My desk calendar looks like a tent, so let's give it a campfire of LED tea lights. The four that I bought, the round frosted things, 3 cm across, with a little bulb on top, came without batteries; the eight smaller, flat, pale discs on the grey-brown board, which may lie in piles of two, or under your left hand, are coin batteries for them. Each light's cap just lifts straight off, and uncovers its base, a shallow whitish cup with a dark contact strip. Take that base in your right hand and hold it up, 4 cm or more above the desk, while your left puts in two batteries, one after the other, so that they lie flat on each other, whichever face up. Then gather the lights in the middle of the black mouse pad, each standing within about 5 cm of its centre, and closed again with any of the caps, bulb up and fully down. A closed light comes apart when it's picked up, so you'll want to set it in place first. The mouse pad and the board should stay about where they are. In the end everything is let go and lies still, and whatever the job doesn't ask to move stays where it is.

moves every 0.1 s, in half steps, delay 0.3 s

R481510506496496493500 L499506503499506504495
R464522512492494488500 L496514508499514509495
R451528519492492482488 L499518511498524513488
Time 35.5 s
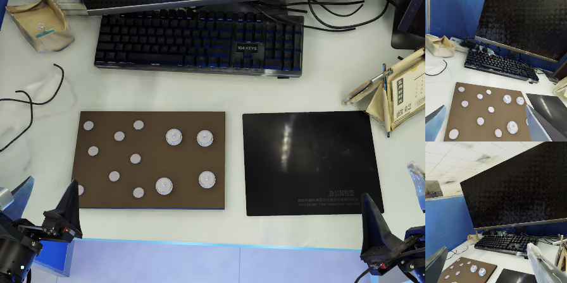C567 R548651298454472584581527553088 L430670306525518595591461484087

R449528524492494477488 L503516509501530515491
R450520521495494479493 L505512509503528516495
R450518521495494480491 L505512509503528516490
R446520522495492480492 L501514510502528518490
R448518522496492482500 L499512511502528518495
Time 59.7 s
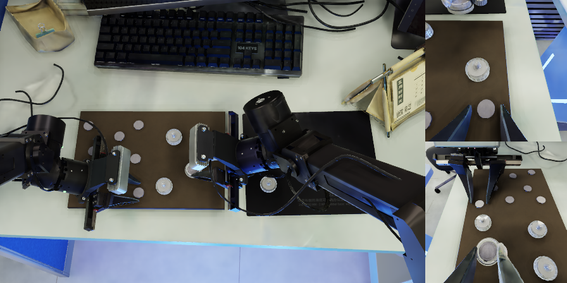C567 R481699320417556500501502600023 L454712314578563499499499400032

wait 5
L501498497
L502494499
L502498499
L502502499
hold
hold
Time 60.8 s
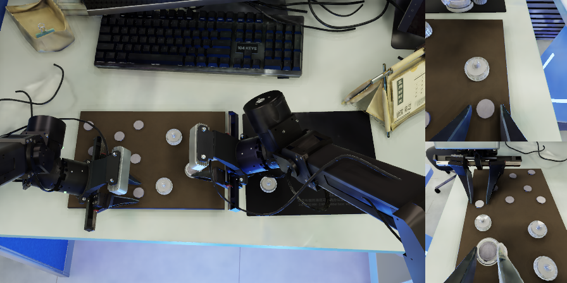C567 R481699320417556500501502600023 L454712313578563498499499400032

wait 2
L500502500500500500480
L500502500500500500480
L500502500500500500489
L498502501498500501494
L499502498498500501494
L498502501501500502494
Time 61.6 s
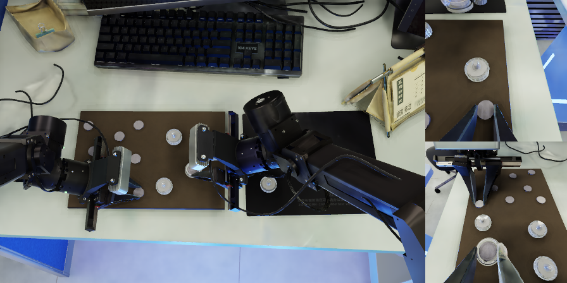C567 R481699320417556500501502600023 L454712314578562499499499400018

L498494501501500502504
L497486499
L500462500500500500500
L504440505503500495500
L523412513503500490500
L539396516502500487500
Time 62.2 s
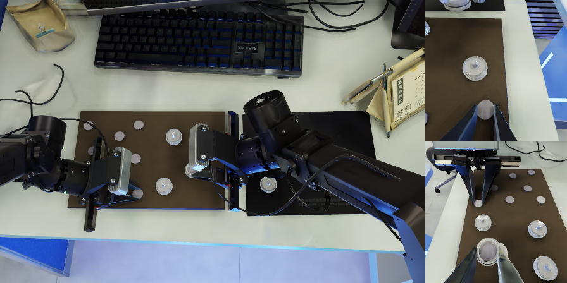C567 R481699320417556500501502600023 L453711312577564497499497400018

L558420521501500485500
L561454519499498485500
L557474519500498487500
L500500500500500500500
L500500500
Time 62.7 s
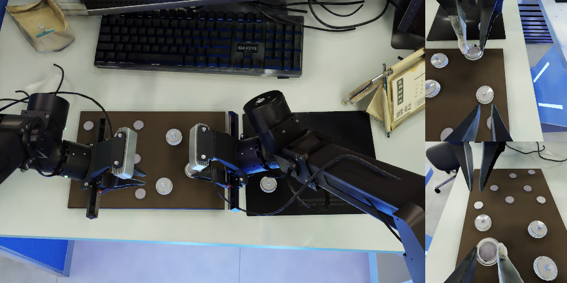C567 R481699320417556500501502600023 L462697315578562497498497400013

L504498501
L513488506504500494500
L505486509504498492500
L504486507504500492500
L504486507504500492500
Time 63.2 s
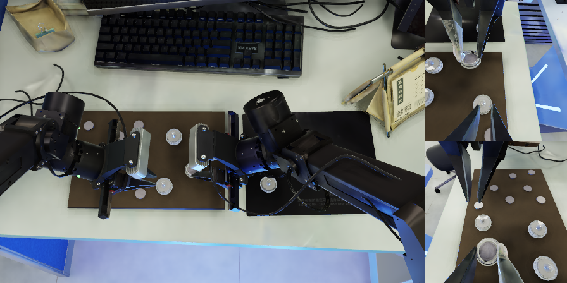C567 R481699320417556500501502600023 L463698315577564496498496400013

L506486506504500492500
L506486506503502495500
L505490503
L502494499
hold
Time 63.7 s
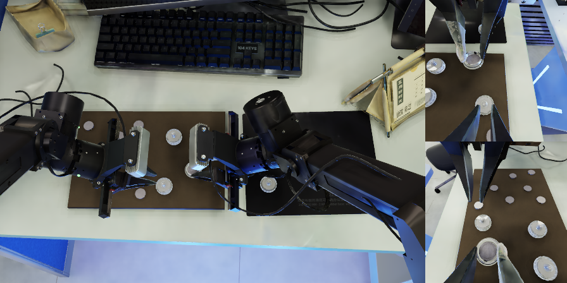C567 R481699320417556500501502600023 L464697316578563497499497400013

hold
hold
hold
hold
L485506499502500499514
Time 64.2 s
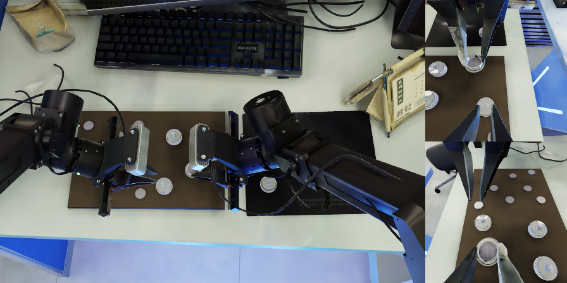C567 R481699320417556500501502600023 L464696316578562496498496400013

L469512496503498497511
L466532493501498497517
L474544492502500499512
L482546496502502499506
L485536499
L491524499
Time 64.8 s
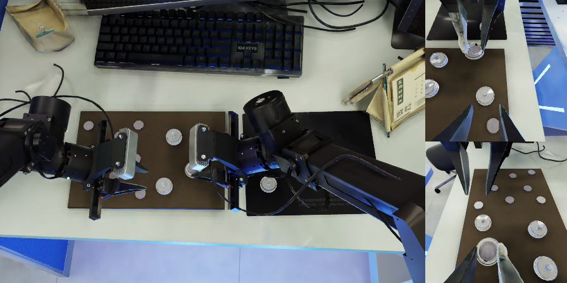C567 R481699320417556500501502600023 L458701315579561498499498400035

L495520497502500499500
L499522498
L499522498
L500520500
L499518498
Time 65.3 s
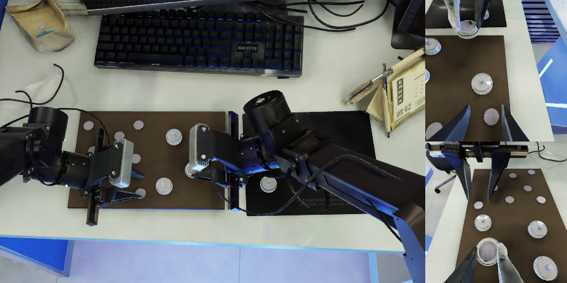C567 R481699320417556500501502600023 L456707314579561499499499400035

L499520498
L499518498500500500500
L499512498
L499506498
L499504498
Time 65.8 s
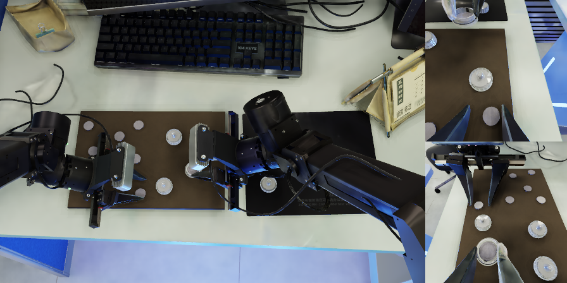C567 R481699320417556500501502600023 L457711315579561499499500400035

L499504496
L499504498
hold
hold
hold
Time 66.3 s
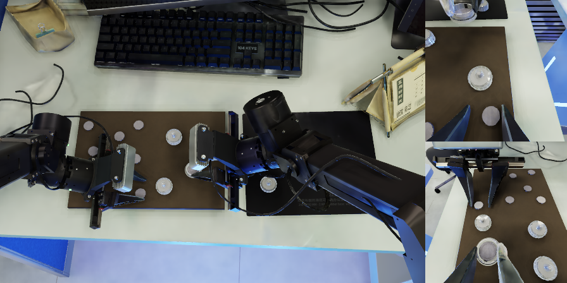C567 R481699320417556500501502600023 L456711314579561499499500400035

hold
L496500495
L492502490497500503500
L490502491
L494504494
L497508497
L497506499
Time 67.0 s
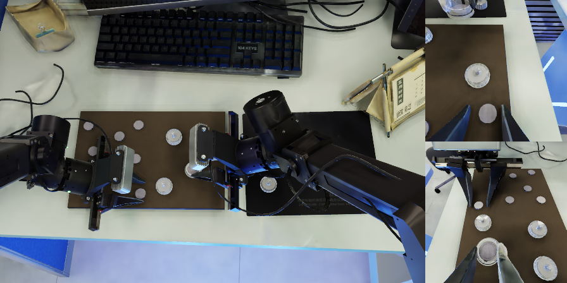C567 R481699320417556500501502600023 L456712313579561498499498400035

L498504501
L498504501
L498504501
L498504501
hold
L497504499
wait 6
L498502501499500504477
L498502501499500503477
L499502496498498501487
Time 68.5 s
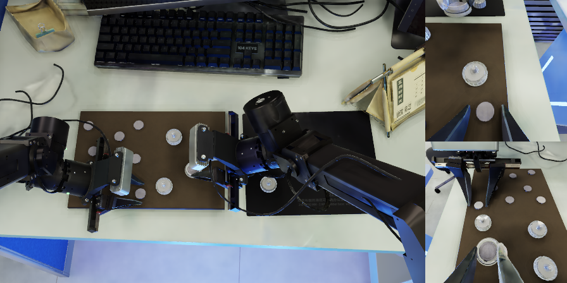C567 R481699320417556500501502600023 L455712313579561498499499400035

L500502494496500501494
L500502494496500501494
L501500496498500501494
L501492497498500501504
L499486498
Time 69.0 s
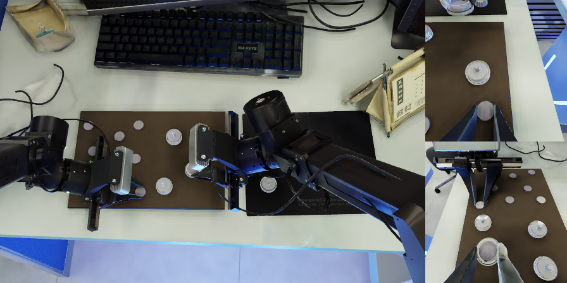C567 R481699320417556500501502600023 L455712314579562499499500400018

L502462499
L506438504503500495500
L524406515506500485500
L539390521505500484500
L559412524502500482500
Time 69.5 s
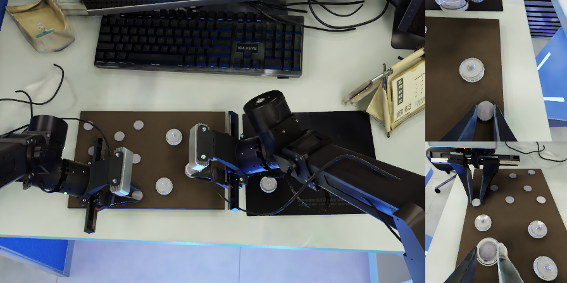C567 R481699320417556500501502600023 L454708312576565497499496400018

L565446522501500483500
L560466522501498485500
L553468524505498484500
L537470521506500485500
L532474519506502485500
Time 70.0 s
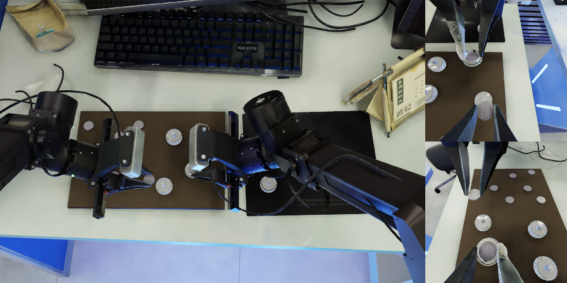C567 R481699320417556500501502600023 L464696315578563497499496400018

L533476516504502486500
L532476514506502485500
L529476516506502487500
L526478514506502487500
L528478514504502488500
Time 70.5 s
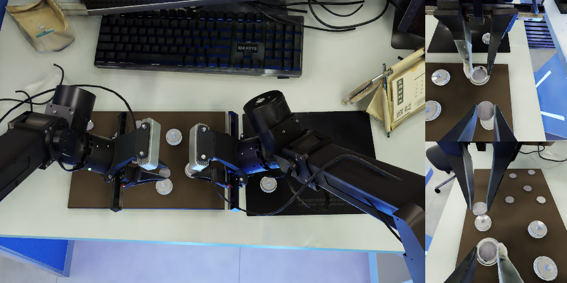C567 R481699320417556500501502600023 L469695318579562498500496400018

L526478514504502488500
L522478514504502488500
L516478511507502489500
L513478508507502489500
L511478509507504489500
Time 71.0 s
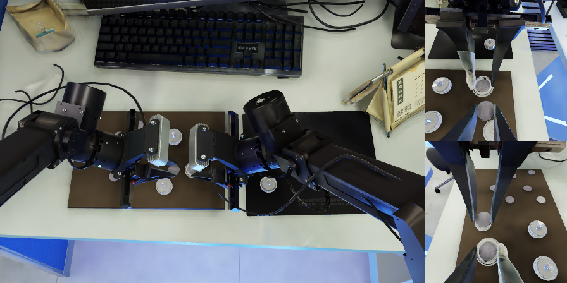C567 R481699320417556500501502600023 L473695319579561498501495400018

L511478507505504490500
L510478505505504490500
L510482503503502490500
L505488503504502492500
L503492503
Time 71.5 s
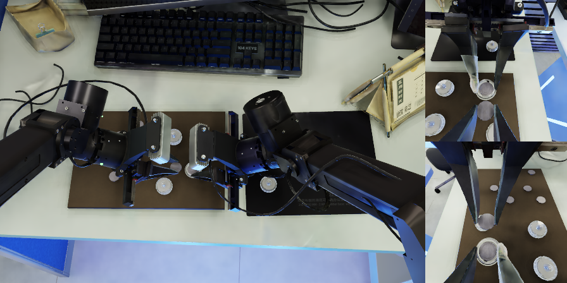C567 R481699320417556500501502600023 L474694320580559498500497400018

L502496499
hold
hold
hold
hold
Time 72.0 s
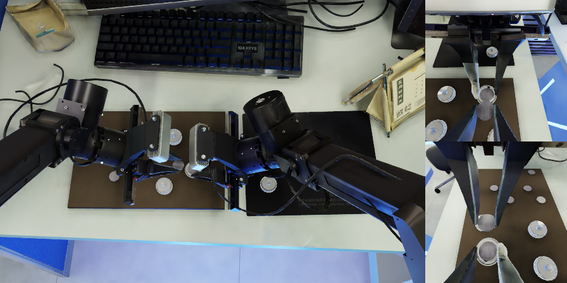C567 R481699320417556500501502600023 L475693320582557498499498400018

L511500501
L519500500
L521500499
L513504502
L510508503
L510512503
L510516503
L510518503497498505500
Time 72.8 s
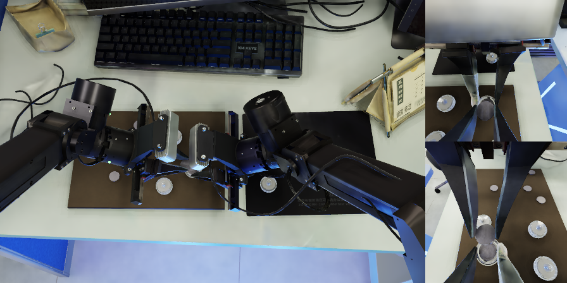C567 R481699320417556500501502600023 L478692320583555498498499400018

L507516502499498504500
L503512501
L499510503
L497508503
L497508503
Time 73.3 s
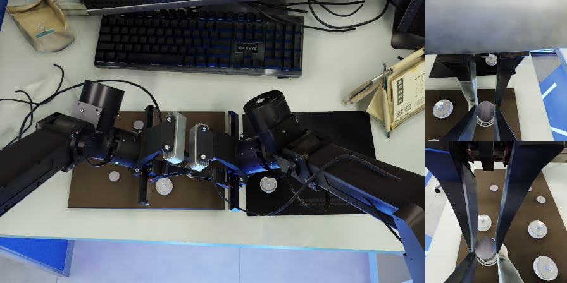C567 R481699320417556500501502600023 L481693320583555497498499400018

L497508503
L499506503
L499504503
hold
hold
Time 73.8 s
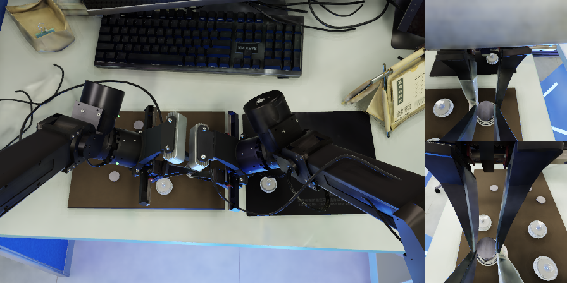C567 R481699320417556500501502600023 L481694320582556498499499400018

hold
hold
L500500500500500500515
L500500500498500501515
L500500500498500501509
hold
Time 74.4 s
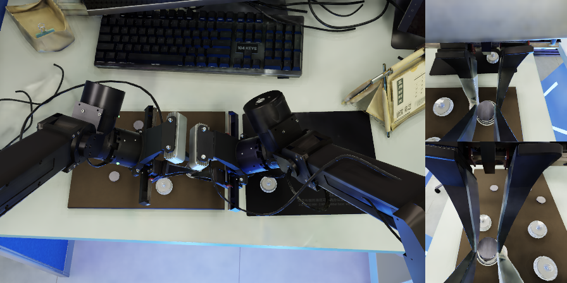C567 R481699320417556500501502600023 L481694320582557498499499400023

hold
hold
L485494499
L472488499
R514502504498508501490 L459490510502494499500
R529504509497516499490 L458496519502492499500
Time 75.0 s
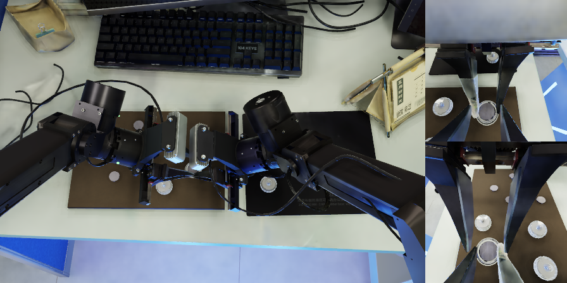C567 R481699320417556500501502600023 L480694320582557498499497400032

R540504518499524498490 L448502526500488500500
R546502524501528497490 L441506531500486500500
R546502523499528498490 L441506531500486500500
R548502524499528498490 L441506531500486500500
R550504523499530498490 L439506533500484500500
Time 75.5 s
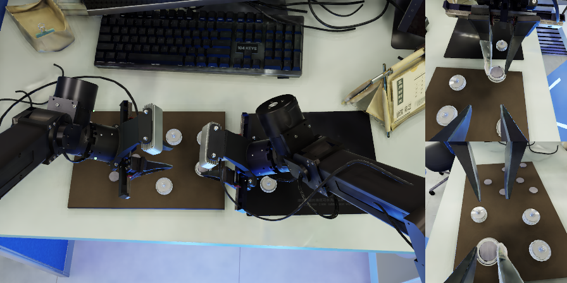C567 R488700322418557509513503599023 L467695326580559506509498400032

R548504522500528500490 L441506533500484500500
R546504523500528500490 L439506533500486500500
R548502524501530497490 L438508534500484500500
R548502524501530497490 L439508531500484500500
R548504524499530498490 L441508533500486500500
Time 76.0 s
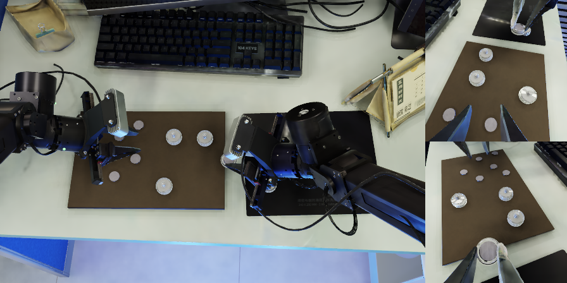C567 R499701326423558526534503594023 L452697334578561517523498403032

R550504523499530498490 L438510534500484500500
R549504521499528498490 L439510531501484502500
R550504523499528498490 L444524529501484502500
R550506523499530498490 L447538531501484502500
R548504522502530499490 L450542527499484503500
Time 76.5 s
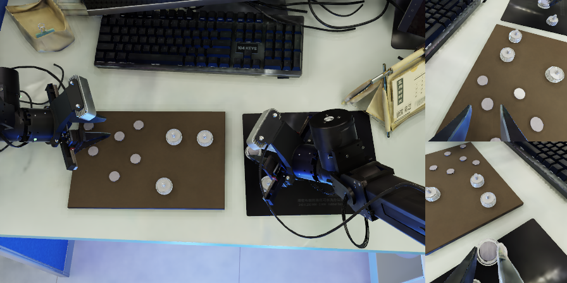C567 R509701329430559540552503585023 L438699342574561527536497407032

R556510523501534497490 L468548519501486502500
R562516528499538498490 L486554513503488501500
R545512521499528498490 L494540506501492502500
R533520516502524499490 L497514505
R528530514502524499490 L499504503
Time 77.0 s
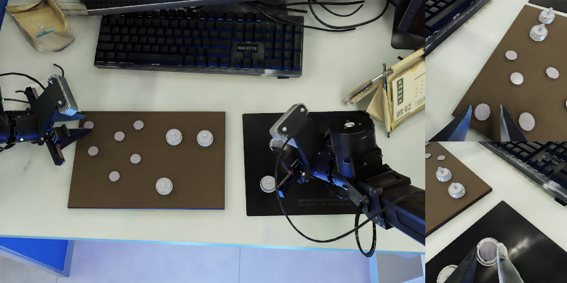C567 R523704334444561556572503569023 L428711347569563536548497412032

R528532514499524498490
R523522513500520500490
R516520509502516499490 L501504497
R510522505502512499490 L501502497
R506520504502510499490 L499502498
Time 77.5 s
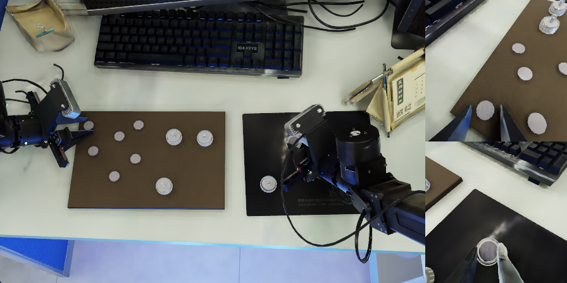C567 R528709336454562564582502558023 L427712348568563537549498413032

R506516504500508500490 L499502496
R505516503500508500490 L501502496
R505518503499508498490 L499502498
R505514503501506497490 L499502498
R505508503 L501502496
